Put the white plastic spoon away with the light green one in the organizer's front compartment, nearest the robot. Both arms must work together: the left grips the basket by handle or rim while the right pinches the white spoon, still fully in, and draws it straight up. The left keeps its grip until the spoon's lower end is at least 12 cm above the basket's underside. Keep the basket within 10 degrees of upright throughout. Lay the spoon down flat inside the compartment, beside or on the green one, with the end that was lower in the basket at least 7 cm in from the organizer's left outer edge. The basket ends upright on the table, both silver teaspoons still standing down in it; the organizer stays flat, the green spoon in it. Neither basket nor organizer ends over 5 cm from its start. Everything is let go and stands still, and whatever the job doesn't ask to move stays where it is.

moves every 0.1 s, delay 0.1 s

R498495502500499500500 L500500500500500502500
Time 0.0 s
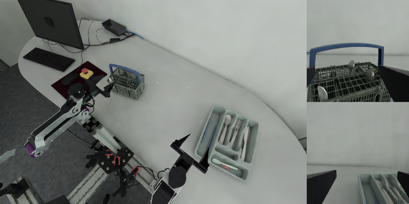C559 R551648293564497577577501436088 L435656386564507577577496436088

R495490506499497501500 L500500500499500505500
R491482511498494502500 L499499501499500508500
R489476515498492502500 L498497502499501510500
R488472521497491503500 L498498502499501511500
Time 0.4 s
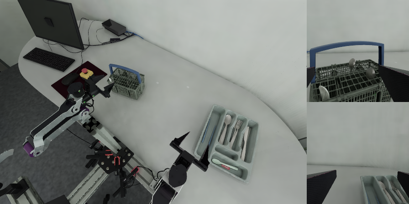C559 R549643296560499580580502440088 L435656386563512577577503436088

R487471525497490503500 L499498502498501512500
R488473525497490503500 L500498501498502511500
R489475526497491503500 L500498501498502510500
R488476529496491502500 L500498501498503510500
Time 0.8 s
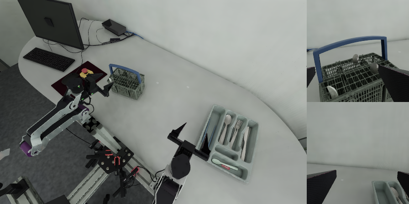C559 R545633304551504586586503449088 L434656387561522576576513436088

R486477532496491502500 L500498501497503510500
R491485523497494502500 L500498501498502506500
R490487524497494501500 L501499501498503506500
R487486529497493501500 L500500501497503509500
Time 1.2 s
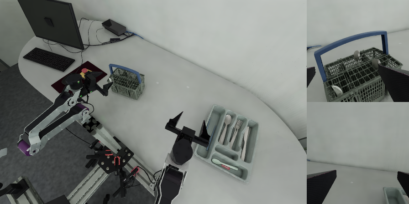C559 R541626313543508590590502456088 L434655386561529574571520433088

R484483535496491502500 L497500504496501510500
R489489525497494501500 L496501505497500507500
R488490526498494501500 L496500505497500507500
R484491530497493501500 L499499502497503508500
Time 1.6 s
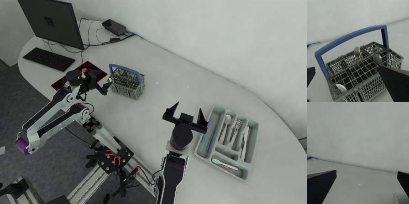C559 R537621323535512593593502464088 L433655388557538573569526432088

R481489536497492501500 L500497502497504509500
R486493526498495501500 L500498502498503506500
R484495526498495501500 L500499502497504505500
R481495530497494500500 L500499502496504507500
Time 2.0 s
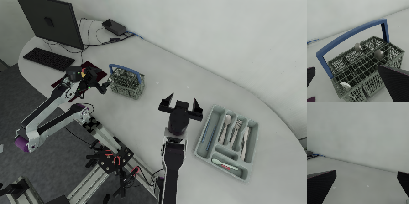C559 R531619333529516594596502471088 L432654388556545569563531429088

R476494535497493500500 L498498503496504509500
R483497525498495500500 L500498502497503506500
R481499525498495500500 L500498503497503505500
R478499528498494500500 L500498503496505507500
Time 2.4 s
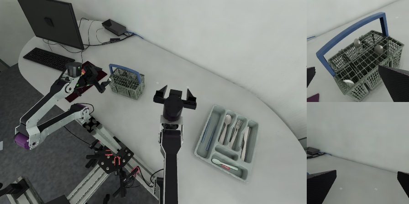C559 R525617343523519595597501477088 L431654389553553566557535426088

R473499534497493501500 L499497504496505507500
R481500524498495501500 L499498503496503504500
R479501523498495500500 L499499503496504505500
R475503525498495500500 L499499503496506506500
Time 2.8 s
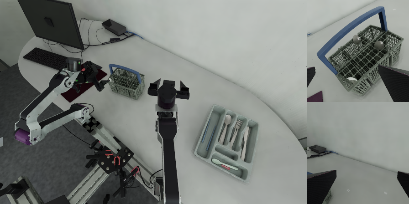C559 R518617353516522596599501483088 L430653390551560561550537422088

R469504530498494500500 L499497505495506506500
R478505522498495500500 L500498504496504504500
R477505521498495500500 L500498504496504504500
R473504523499495500500 L499498504495506505500
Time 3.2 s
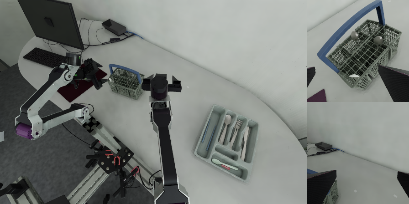C559 R510619361511525596599500488088 L430652392550566556543538418088

R466507527498494500500 L498497506494506505500
R475507520498496500500 L499498505495504503500
R475507518498496499500 L499498505495505503500
R471508520499495499500 L499498505495507503500
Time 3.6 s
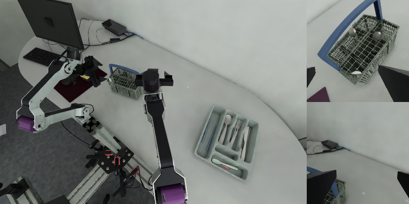C559 R501621368506527596600500494088 L429652393548572549535536413088

R464510523498494500500 L498497508494507503500
R474510517498496500500 L499498506495505502500
R474509516498496499500 L499498507495505501500
R471510517499495499500 L499498507494507501500
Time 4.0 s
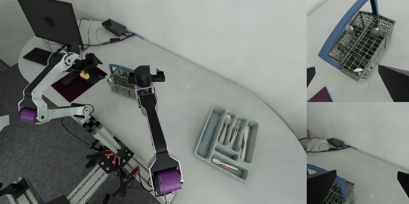C559 R491624376501529596600499499088 L428651395548578541524533409088

R463513519498494499500 L497498510493507502500
R472513513498496500500 L498499508495505501500
R472512512499496499500 L499499508495505499500
R469513513499496499500 L499499509494507499500
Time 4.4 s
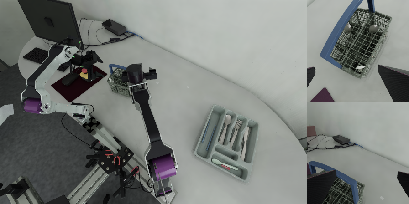C559 R481628381497531595600498504088 L426651397549581532516528405088

R462515516498494499500 L497498512493508499500
R472513511498496500500 L498499509495505499500
R473513510499496500500 L498500510495505497500
R469515510499496499500 L498500511495508496500
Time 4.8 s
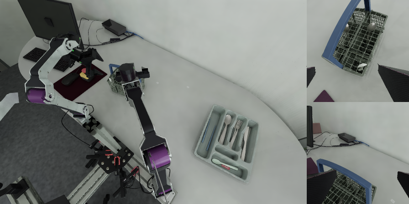C559 R471632385492533594600498509088 L425650400550583523508523403088

R461519511499495499500 L497501515493507496500
R470516508499496499500 L498502511494504497500
R472516506499496499500 L498502512495505496500
R469515507499496499500 L498502512495507495500
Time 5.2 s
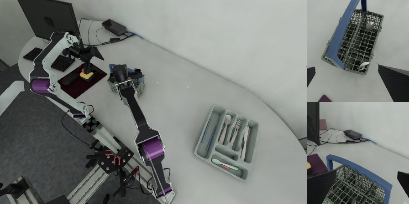C559 R461639388489535593599497513088 L424651404554583513499517401088

R462517507499495499500 L498504516494507494500
R470516505499496499500 L499504512495504495500
R472518504499496499500 L499506513495503495500
R469519504499496499500 L500507514496505494500
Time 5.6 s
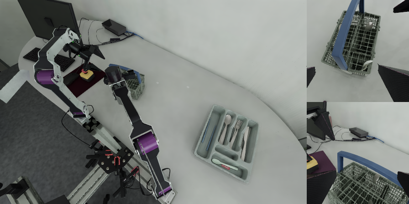C559 R451644390485536592598496518088 L424652407558581504491512401088

R464520503499495499500 L500508516496506493500
R470518501499496499500 L500508512495504494500
R476515501499497500500 L500507511496503494500
R479512501500497500500 L501507510497503494500
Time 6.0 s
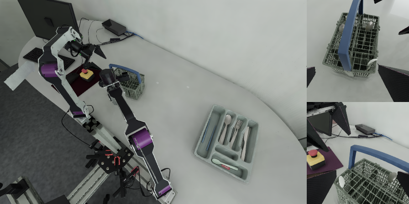C559 R441651392481539590597495523088 L424655412564577496483508402088

R479510500 L502507509497502495500
R481511499500497500500 L502507508497502496500
R484509499 L502504507498502496500
R487506500 L502503506498501496500
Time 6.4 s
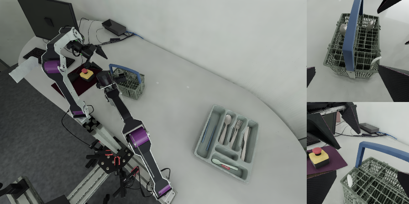C559 R436655392479539590597494525088 L424657414566575491480506402088

R487505499500498500500 L502503505499501496500
R488505499 L502503504499501496500
R488505499 L502503504499501497500
R488506499 L501503504499500497500
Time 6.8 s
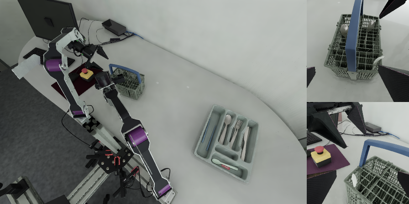C559 R433656392478539590596494526088 L424658415567573489478506403088

R489505498500498500500 L501502503499500497500
R492503498 L501500502
R494501499 L501499502
R495500499 L501498502
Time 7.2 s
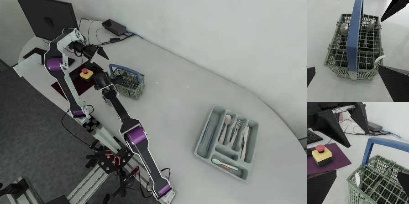C559 R432658392478539589596494526088 L424659416568573488478505403088

R495500499 L501498502
R496500499 L501498501
R496500499
R498500499
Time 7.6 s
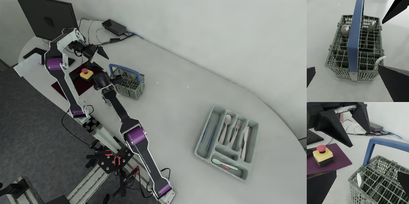C559 R431658392477539589596494527088 L425659416569571488478505403088

hold
hold
hold
R496506502503499498460 L502504499499503501460
R491512505507498496460 L504508497497507502460
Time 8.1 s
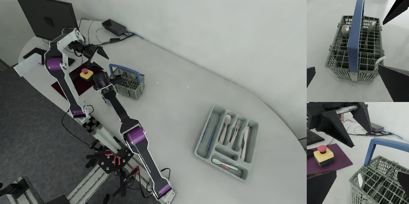C559 R430656392477537590596494528075 L425659416569571488478505403075

R490522508509497493460 L508514495496510503460
R493529510508497492474 L511518494495511504478
R498526509506498494486 L508517494496509505490
R501520508504499496495 L507515494498506504500
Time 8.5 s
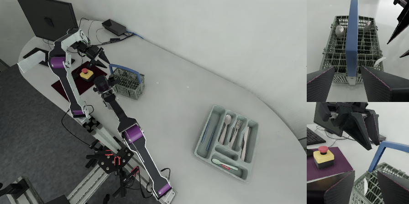C559 R425663395474527593593483531030 L429663415567571477468500405034

R502515508504499497500 L505513495499505503500
R502511508504499497500 L505512495500504503500
R503511508503500498500 L504511495500504503500
R504508507 L502509495499503503500
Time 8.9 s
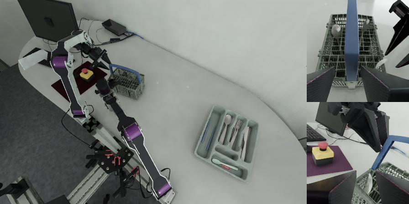C559 R424668397473523593592478532029 L431666414566571475465500406034

R504506506 L502509496500502503500
R504504506 L503510496500502503500
R504504507 L504510495500502503500
R504505507 L504508496499501503500
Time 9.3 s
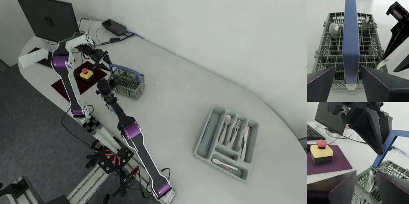C559 R424669398473523594592478532029 L432668413566571474464500407034

R504503505 L501505497
R504502503 L500503498
R504500502 L499503498
R504500503 L499503498
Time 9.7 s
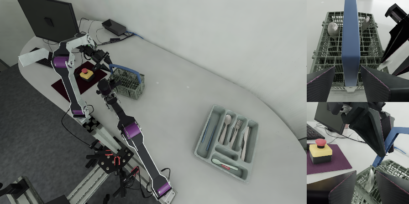C559 R424670399473523594592478532029 L433669413566571474464499407034

R504500503 L499502498
R504500503 L499502499
R504500502 L499502499
R502501501 L499502499
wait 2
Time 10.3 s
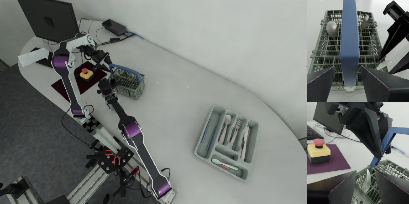C559 R425670400474523594592478531029 L433669412564572473463498407034

hold
hold
R502500500500500499471 L499500499500500500466
R503499501500500499471 L499500498500500500466
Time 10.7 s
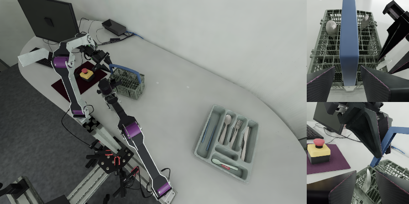C559 R425670400474523594592477531022 L433669412564572473463498407027

R503499501500500500485 L499500498500500500480
L499500499500500500484
L499500499500500500484
L500500499500500500484
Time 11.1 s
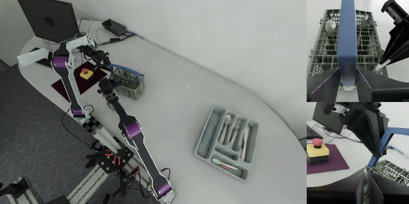C559 R426670400474523594592477531004 L433669412564572474463499407016

R499495499499499500497
R500491499498499500497
R501481500496500500497
R502472501495501500497
R501460501495501501497
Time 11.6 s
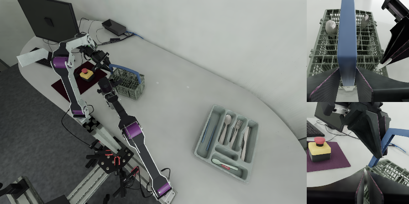C559 R426668400474528592591477533004 L433669412564572473463498407016

R501453502495501501497
R500450502494500501497
R499449501494500501497
R497462501497500501497
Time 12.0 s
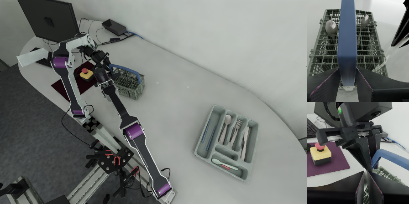C559 R427653400474540588591480536004 L433669412564572473463498407016

R497466501499501501497
R497470500498501501497
R504469495496502502497
R511462490496503503497
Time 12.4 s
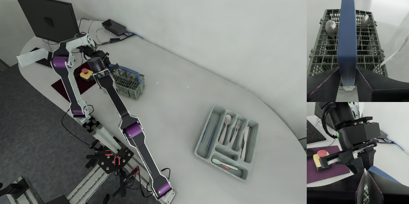C559 R427642399475544586592482535003 L433669412564572473463498407016

R509470492498502503497
R518480491497505504497
R529492486491508504497
R533497484489508503497
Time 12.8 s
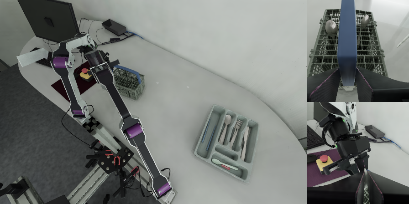C559 R433636395478550584594489531003 L433669412564572473463498407016

R534493485492508504497
R535496484492509504497
R537501482490510503497
R537503482491510503497
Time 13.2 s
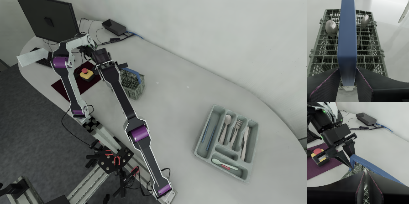C559 R445635390484557580597496522003 L433669412564572473463498407016

R537503483492509503497
R537504482492509503497
R526502488495507502497
R525503488495507502497
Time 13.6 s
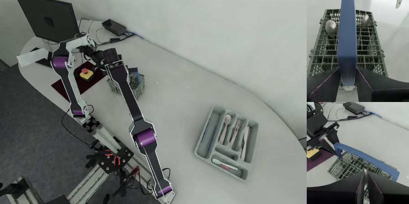C559 R460637385491565575600503509003 L433669412564572473463498407016

R529506485494508503497
R536507482493510503497
R528503488495507501497
R525503487495507501497
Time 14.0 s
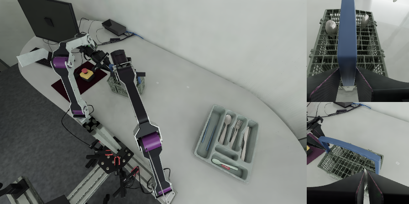C559 R469639380496570571600506500003 L433669412564572473463498407016

R528506485495508502497
R534508481494510503497
R526504487496507502497
R524504486496507501497
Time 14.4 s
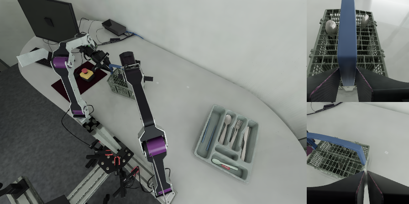C559 R481642375501575566599509488003 L433669412564572473463498407016

R528506484495509502497
R534507480493511502497
R526503486496508502497
R523503486497507502497
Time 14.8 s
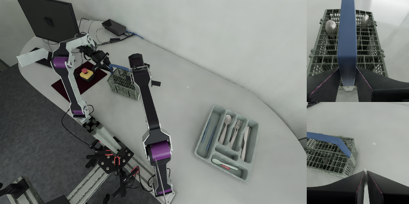C559 R492644369506580560597510477003 L433669412564572473463498407016

R527504483496509502497
R534505479494511502497
R524503485496508502497
R523503485497508502497
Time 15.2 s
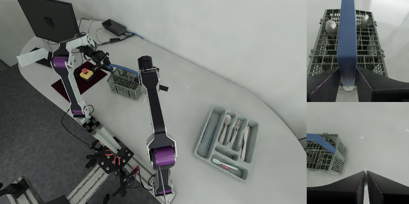C559 R502646363510583554593511465003 L433669412564572473463498407016

R527504482496509502497
R534505477495511502497
R523503484497508502497
R522503483496508502497
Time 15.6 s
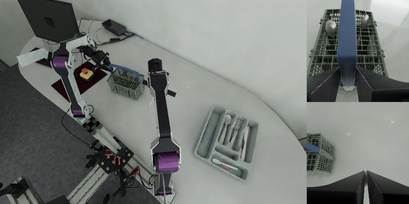C559 R511648358513586549589512456003 L433669412564572473463498407016

R526504480495510503497
R533504476495512503497
R523502484497509501497
R521502483497509501497
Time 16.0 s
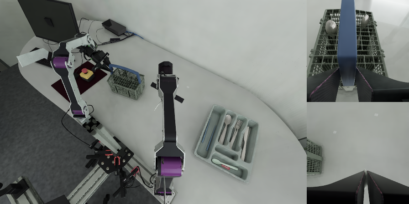C559 R521650351516589542582512445003 L433669412564572473463498407016

R524504479496510502497
R532505474495513503497
R522503483497509502497
R521503483498509502497
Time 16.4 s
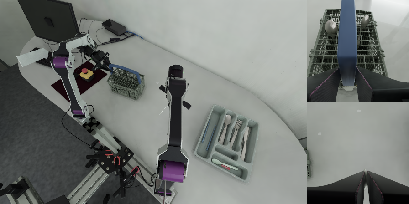C559 R532652343519592535573511433003 L433669412564572473463498407016

R523504479497510503497
R531505473496513503497
R520502482497509502497
R519503482497509502497
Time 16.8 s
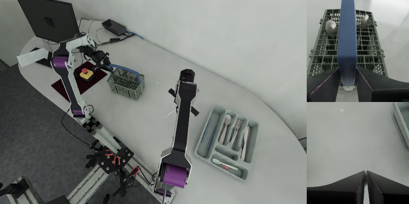C559 R540654336519594529565511424003 L433669412564572473463498407016

R522504479497511503497
R529505473497514503497
R529506472497514504497
R528506472497514504497
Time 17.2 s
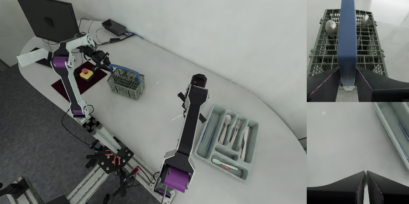C559 R549655328519595523553510416003 L433669412564572473463498407016

R528506472497514504497
R527506472497513504497
R527507472498513504497
R528508472498514504497
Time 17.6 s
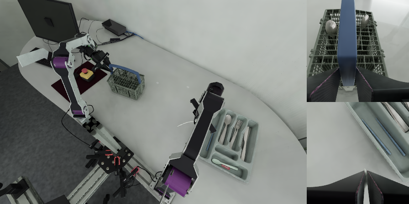C559 R561658316516597516535510407003 L433669412564572473463498407016

R517505481498509502497
R517505481498508502497
R520508478498510503497
R527510471498513504497
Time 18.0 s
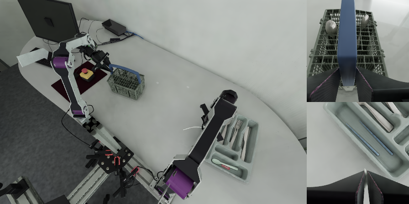C559 R568660310516598514524510403003 L433669412564572473463498407016

R517508480499509503497
R517508481499508503497
R520509478500509503497
R527511471499512503497
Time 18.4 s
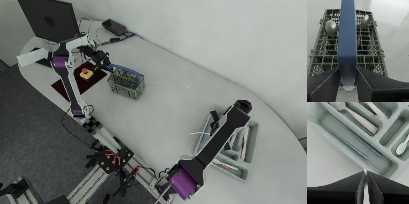C559 R577663300512599511509510401003 L433669412564572473463498407016

R518508480499508502497
R517508482500507502497
R520509479501508502497
R526511471500511502497
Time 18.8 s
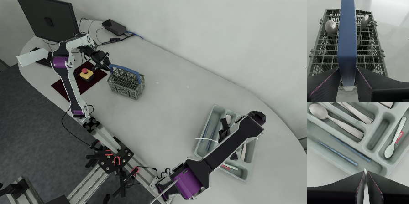C559 R583666292510599510499510400003 L433669412564572473463498407016

R518509480500508501497
R516509481500507501497
R519510477501508501497
R522512471501510502497
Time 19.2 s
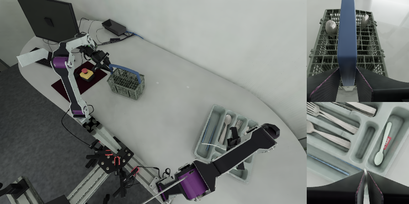C559 R592670282509599509486511402003 L433669412564572473463498407016

R516510479501507501497
R513508484500505501497
R512507485500504500497
R511507485501504500497
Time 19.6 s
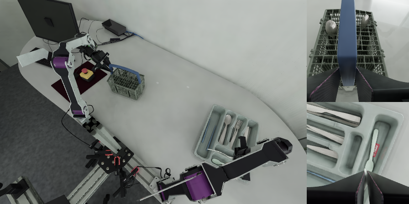C559 R597673275508599509478511403003 L433669412564572473463498407016

R510506487501504500497
R508504490500503500497
R506504491500502500497
R506503493500502500497
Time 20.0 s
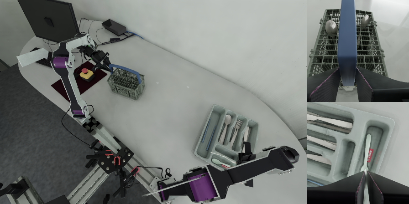C559 R599675271508599510474512404003 L433669412564572473463498407016

R506503493
R505503494500502500497
R506502493
R505501495
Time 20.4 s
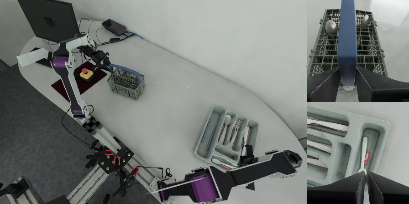C559 R601676268507599510471512405003 L433669412564572473463498407016

R504501497
R502500500
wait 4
R509504499501500503497 L500500500500500500540
R517509497502500506497 L500500500500500500540
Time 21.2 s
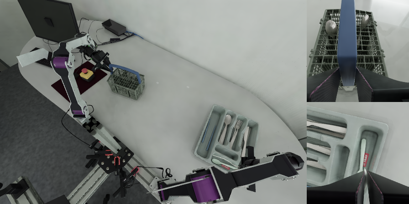C559 R603676267508599511471513405003 L433670412564573474463498407023

R523520495503500511497 L497498501500499500536
R524527494503500515497 L495495501500497500516
R520531496503500516497 L490489503500494500500
R515532497503500516497 L485483505500492501500
